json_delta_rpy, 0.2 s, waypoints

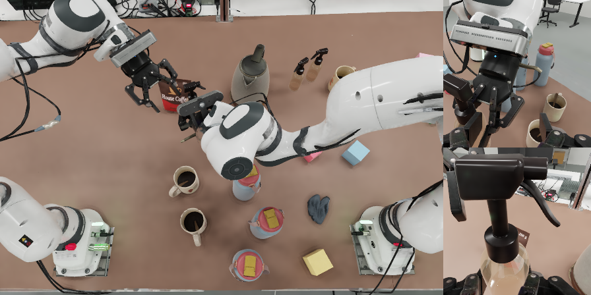R 346 107 271, 76 36 -55, 43 -90 0, 43. L 310 171 357, -62 -58 -53, -70 71 3, 71. Camera -89 8 1036, 36 2 -93, -1 -100 -2

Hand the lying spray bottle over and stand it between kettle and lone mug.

{"right": {"position": {"x": 9.1, "y": -37.9, "z": -1.3}, "rotation": {"roll": 0.4, "pitch": 0.0, "yaw": -4.3}, "grip": 0.05}, "left": {"position": {"x": -53.8, "y": 11.6, "z": -6.6}, "rotation": {"roll": -0.6, "pitch": -2.1, "yaw": -1.5}, "grip": 1.00}}
